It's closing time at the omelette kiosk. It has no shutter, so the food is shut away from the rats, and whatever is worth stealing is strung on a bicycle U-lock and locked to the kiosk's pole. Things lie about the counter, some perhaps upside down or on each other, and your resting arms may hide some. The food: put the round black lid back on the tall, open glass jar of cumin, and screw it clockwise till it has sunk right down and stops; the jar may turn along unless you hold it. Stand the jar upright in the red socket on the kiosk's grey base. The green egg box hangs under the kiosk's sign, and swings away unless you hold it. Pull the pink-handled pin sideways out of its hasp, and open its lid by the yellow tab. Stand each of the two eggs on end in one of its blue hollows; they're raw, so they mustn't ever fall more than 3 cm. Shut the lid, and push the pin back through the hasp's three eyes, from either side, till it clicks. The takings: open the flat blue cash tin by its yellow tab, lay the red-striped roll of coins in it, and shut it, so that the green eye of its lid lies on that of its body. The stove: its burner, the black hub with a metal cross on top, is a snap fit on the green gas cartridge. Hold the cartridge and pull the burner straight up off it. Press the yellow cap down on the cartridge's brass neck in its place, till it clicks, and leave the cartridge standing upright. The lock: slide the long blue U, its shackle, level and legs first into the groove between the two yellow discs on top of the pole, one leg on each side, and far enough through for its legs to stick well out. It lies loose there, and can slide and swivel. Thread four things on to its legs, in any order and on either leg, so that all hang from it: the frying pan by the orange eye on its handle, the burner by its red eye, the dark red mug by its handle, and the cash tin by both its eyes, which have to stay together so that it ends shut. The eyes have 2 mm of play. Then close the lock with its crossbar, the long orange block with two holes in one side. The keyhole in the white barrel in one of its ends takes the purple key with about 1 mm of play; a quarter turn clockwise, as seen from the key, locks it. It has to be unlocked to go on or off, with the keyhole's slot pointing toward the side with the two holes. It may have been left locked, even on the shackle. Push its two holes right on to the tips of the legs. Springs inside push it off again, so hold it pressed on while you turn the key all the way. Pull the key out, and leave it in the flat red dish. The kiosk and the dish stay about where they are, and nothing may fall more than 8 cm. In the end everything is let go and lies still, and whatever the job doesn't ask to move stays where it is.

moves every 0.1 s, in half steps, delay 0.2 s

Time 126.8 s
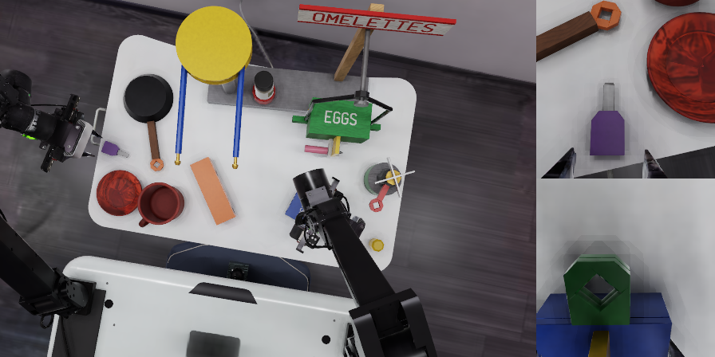C587 R522746242500600499450499413064 L400738281560576475463499407042

R500476500
R492456501509482495490
R487442506519468492490
R477442511530448484490
R475450513538436479490
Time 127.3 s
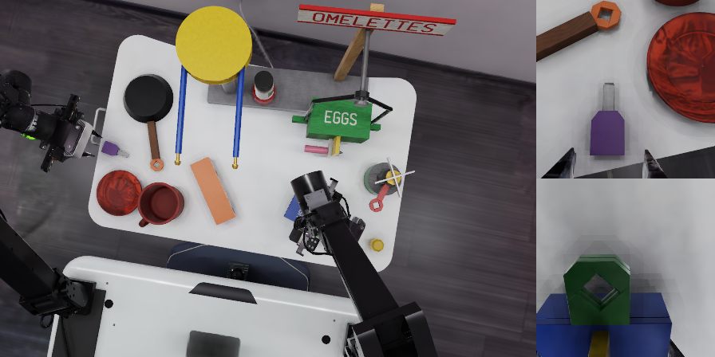C587 R519738242502600507463507408064 L400738281560576475463499407042

R471454513541432475490
R472450521543434473490
R471448526545438471490
R471448526545440469490
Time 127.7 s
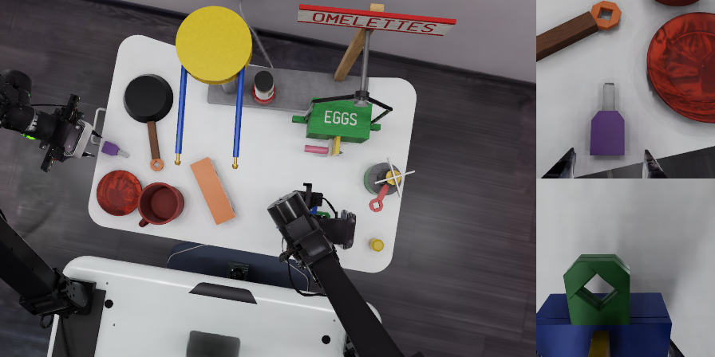C587 R514731242507596528501528404064 L400738281560576475463499407042

R471446524544444467490
R469444526546446466490
R469442526546452466490
R469438528546456464490
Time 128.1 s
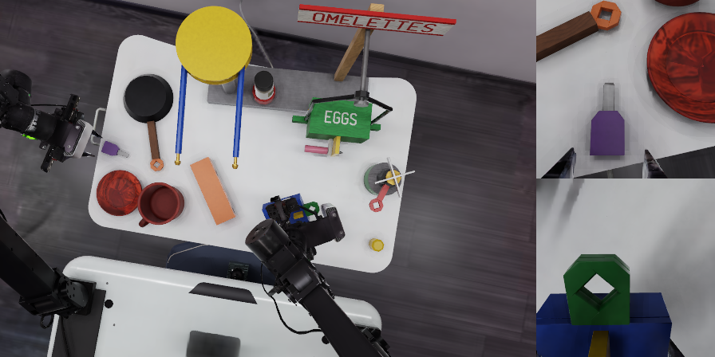C587 R508724243508584553544545422064 L400738281560576475463499407042

R469436526546462464490
R469436524548464464490
R469434524546470464490
R469432524546474464490
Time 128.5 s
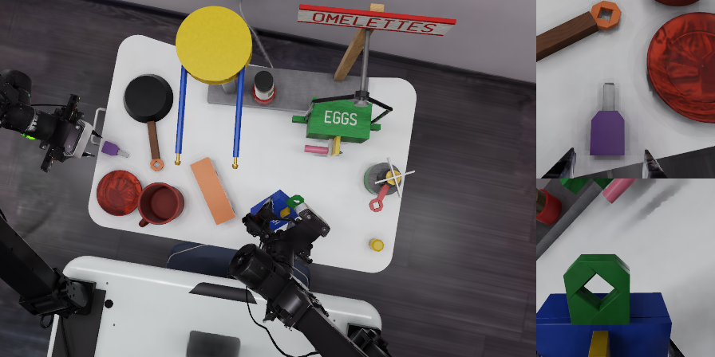C587 R501716245505567574573547451064 L400738281560576475463499407042

R469430524546478464490
R470434520544482463490
R470432520542488465490
R472430517540490467490
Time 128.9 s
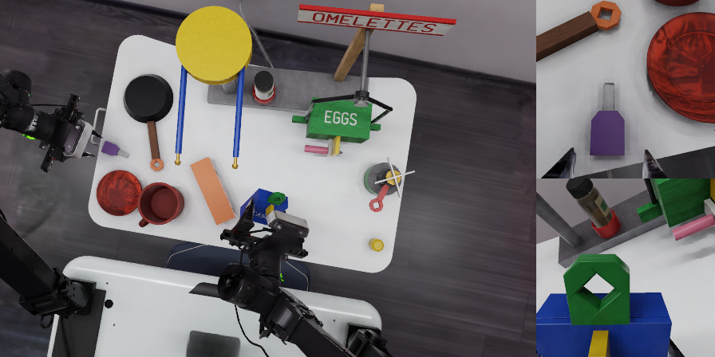C587 R494708248503547588591536478064 L400738281560576475463499407042

R472430515537494469490
R471432513537498469490
R471432513533502472490
R471428513531504474490
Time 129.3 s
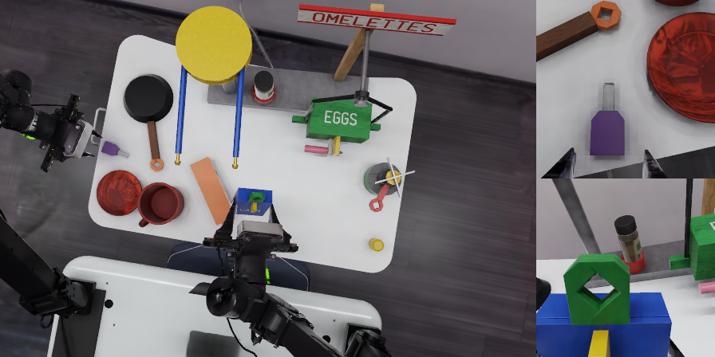C587 R488699250503528596598517492064 L400738281560576475463499407042

R478434517526506481490
R482444520520506486490
R492460521513506494490
R500472520508506501490
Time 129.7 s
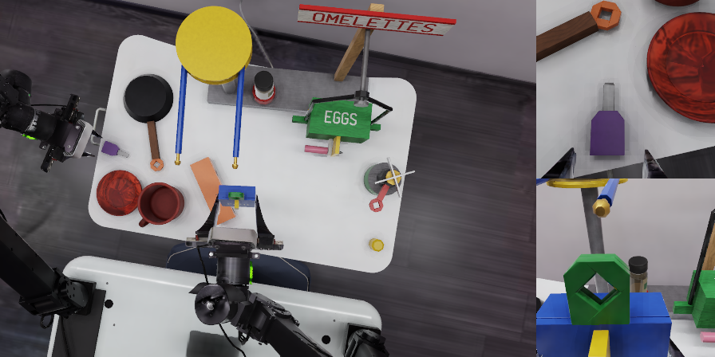C587 R482691252505514599600501495064 L400738281560576475463499407042

R506478513504504504490
R503482506505504505490
R500482502505502507490
R500482502505502507490
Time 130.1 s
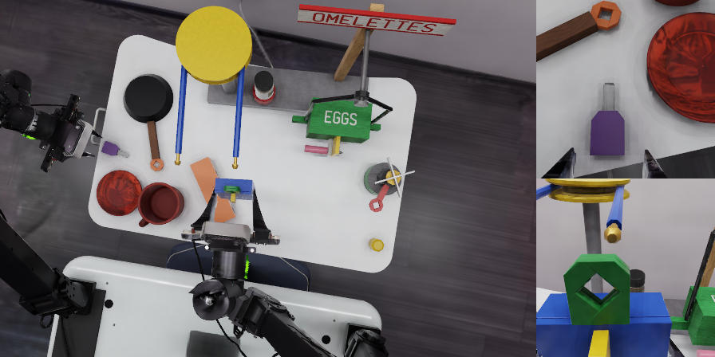C587 R482690255507512599600498493064 L400738281560576475463499407042

R500482502505502507490
R500482502505502507490
R500486502505502505490
R502490502
R502494502
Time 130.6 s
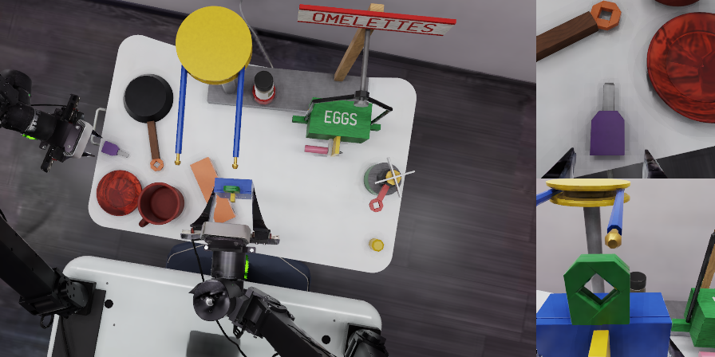C587 R482689255507511599600500493064 L400738281560576475463499407042

hold
hold
R502498504496500500490
R503498506494500501490
R501502510490500501490
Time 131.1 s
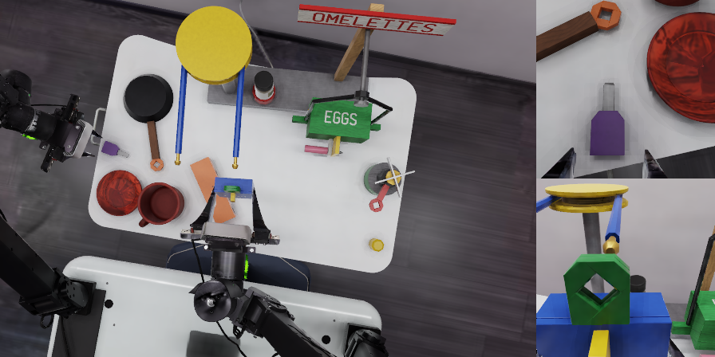C587 R482688255508510599600501492064 L400738281560576475463499407042

R499506512486500502490
R501506508488500501490
R501506508494498499490
R501506512
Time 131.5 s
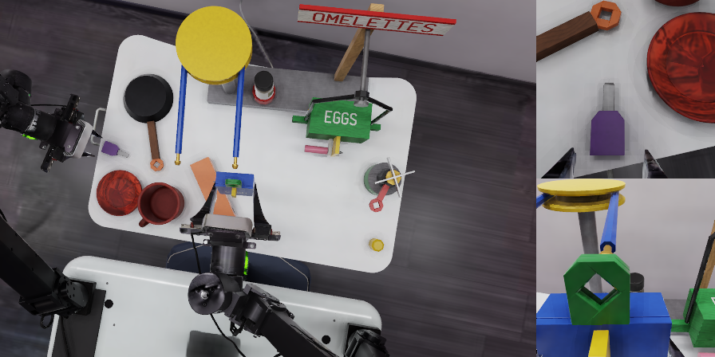C587 R483687257509516598600502491064 L400738281560576475463499407042

R499502512498498500490
R498502514
R498502514
R499504512
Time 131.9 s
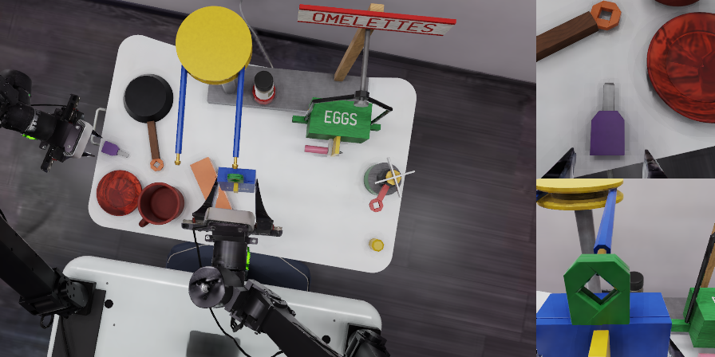C587 R483687260508517598600502491064 L400738281560576475463499407042

R497502512
R496502515
R498502514
R498500514
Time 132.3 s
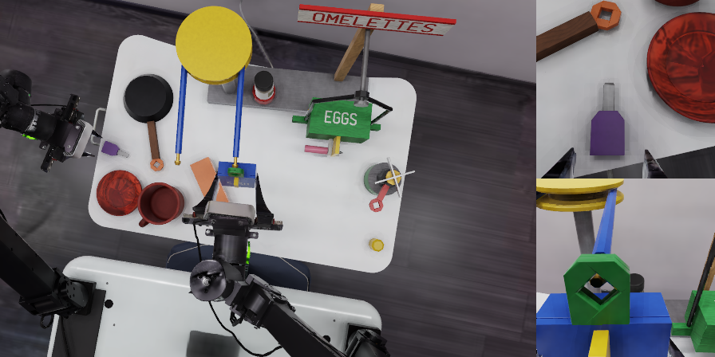C587 R483687262508518598600502491064 L400738281560576475463499407042

R498500514
R497500510
R497498510
R497498512
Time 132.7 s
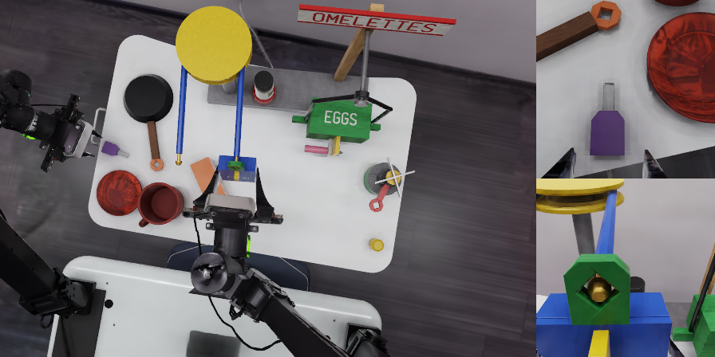C587 R484687264508518598600501491064 L400738281560576475463499407042

R497496512
R497496510
R495498509
R497500508
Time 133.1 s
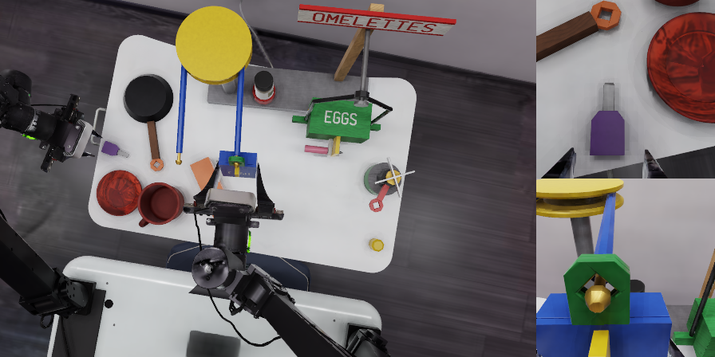C587 R484687266508518598600502491064 L400738281560576475463499407042

R497502508
R497504508
R497508506
R496508504
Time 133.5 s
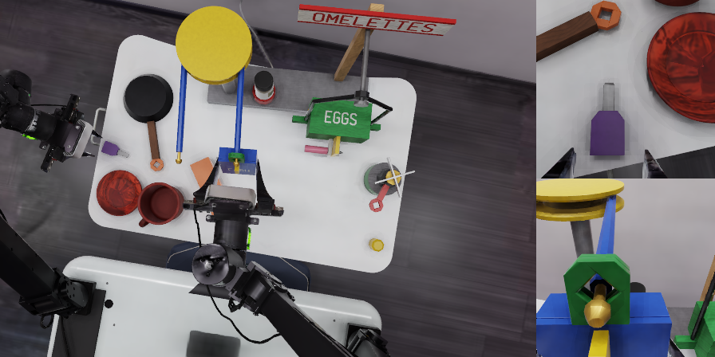C587 R484687268508518598600501491064 L400738281560576475463499407042

R496508504
R497510506
R499510510502500500490
R499506512
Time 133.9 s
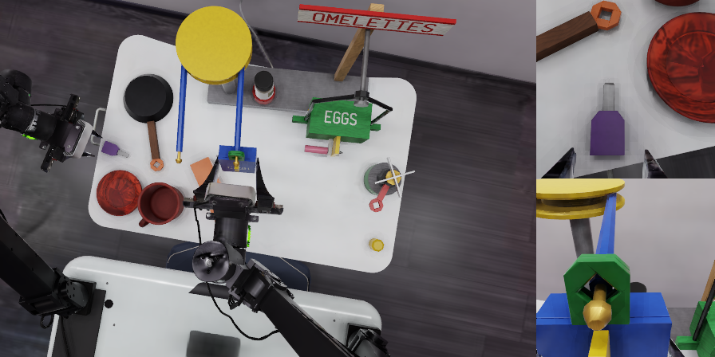C587 R484688268508518598600502491064 L400738281560576475463499407042

R500506514504498498490
R498506516
R497504510
R497504506
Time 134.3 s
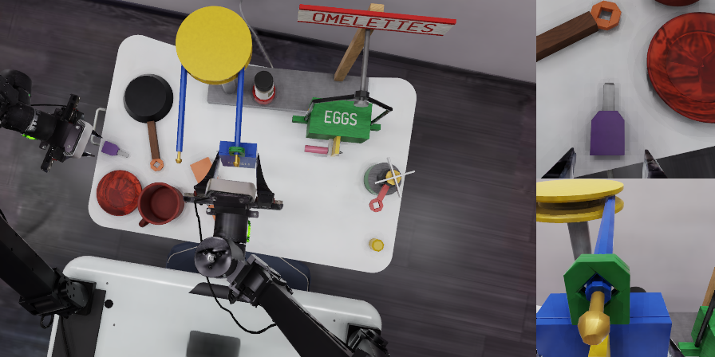C587 R484688271509515599600502491064 L400738281560576475463499407042

R497506506500498500490
R497506506
R496504504
R496506502
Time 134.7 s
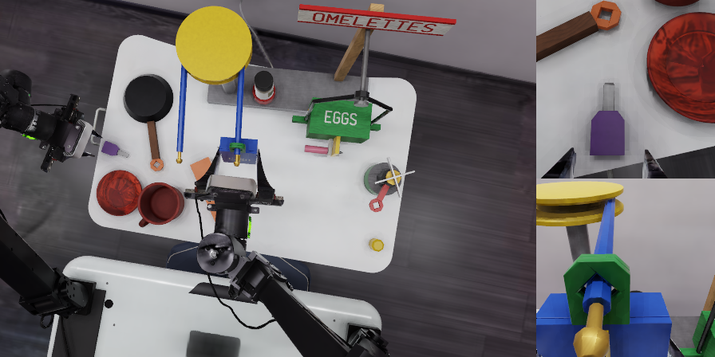C587 R484688272509514599600502491064 L400738281560576475463499407042

R496506500
R496506500
R496506500
R498506500
R498504500
R498504500
R498504500
R498504500
R498504500
R498504500
R498504498
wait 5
R499502506502498498490
R499502512
R501502526508498497490
R502500538510500497490
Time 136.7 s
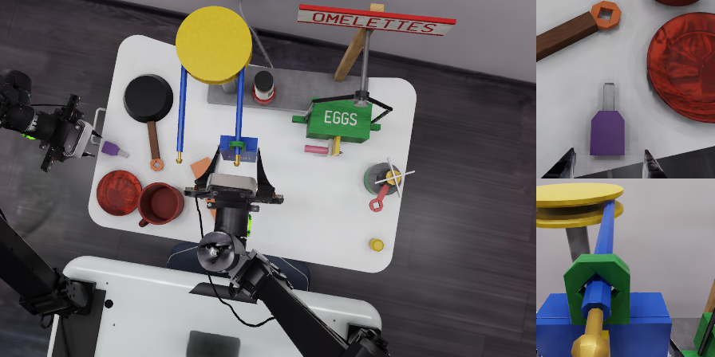C587 R484688274509512599600503491064 L400738281560576475463499407042

R501498544512500497490
R503498544514500496490
R505498544514500498490
R507498543512500497490
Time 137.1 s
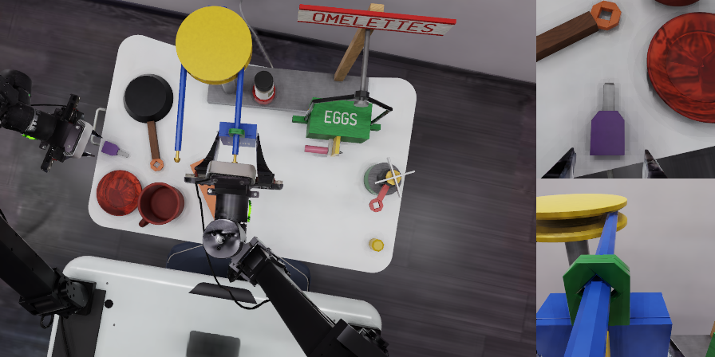C587 R484688281508506600600503492064 L400738281560576475463499407042

R506498532510502497490
R507498521508502497490
R507500511 L511494489495496509488
R507500505 L521488477490492517488
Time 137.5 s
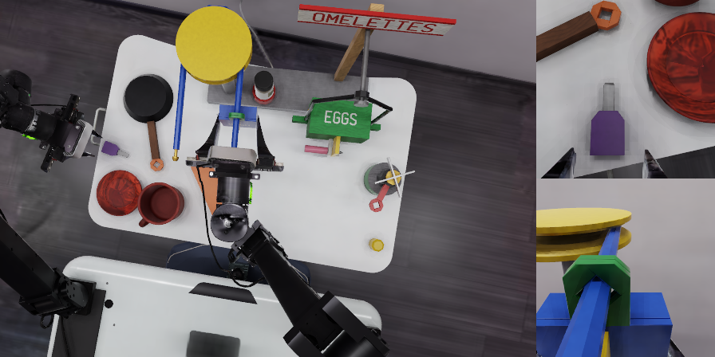C587 R484688288507499600600503493064 L400738281560576475463499407042

R508500501500504500514 L543474457482480536493
R508500501500504500513 L561466440478470553500
R507502489500504500511 L573458433485456558500
R508496479 L572460431491446559500
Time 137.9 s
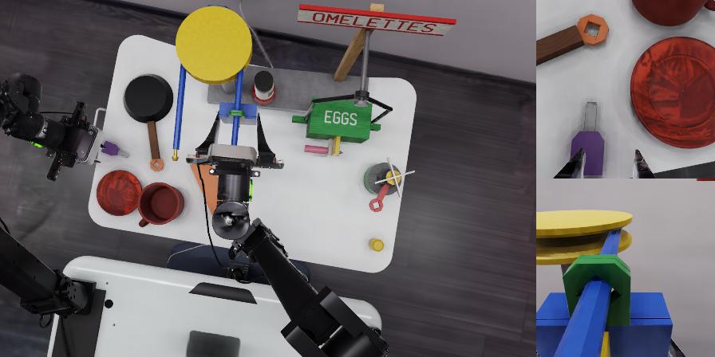C587 R484688288507499600600501493075 L407733272545585473473484405030

R509492457500504496500 L571458433502436552500
R513484442499504490500 L571458433511432545500
R527486442487502461476 L573464435518424530500
R541494451476498434476 L575474437523420521500
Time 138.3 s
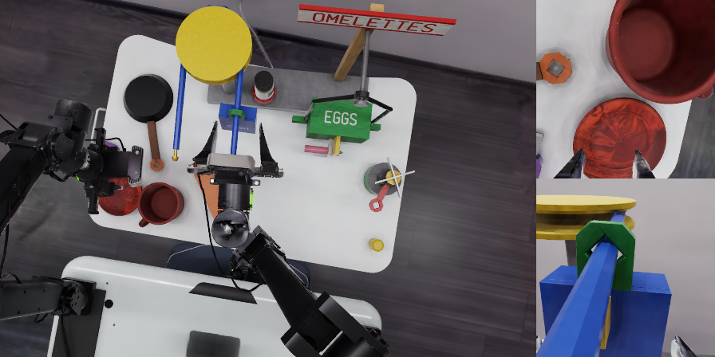C587 R484689281505501600600497495076 L422723257521597484511482402030

R551498458466494413487 L576500443525418507500
R554504461460488402500 L574520447528418495500
R558510461456482396500 L557524467523434487500
R558512461454478397500 L543518487518450486500
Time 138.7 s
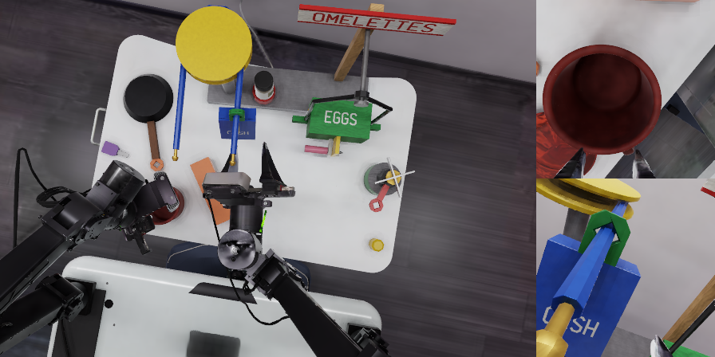C587 R491687272503519598586450507053 L436722241514599507553498415030

R558510461452474401500 L525510503513470490500
R558506461450472403500 L513502509507486495500
R562506459449468407500 L506498513506494497500
R561506457445464410500 L505498509
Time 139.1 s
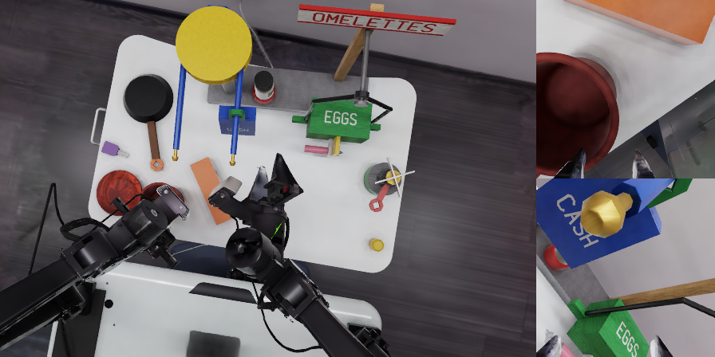C587 R501689265507546588537417541053 L441725238517597516569499428030

R566508460442460416500 L505498509
R572512463440458418500 L505500509
R588530478435454429500 L505500507
R604542490432452439500 L502500504
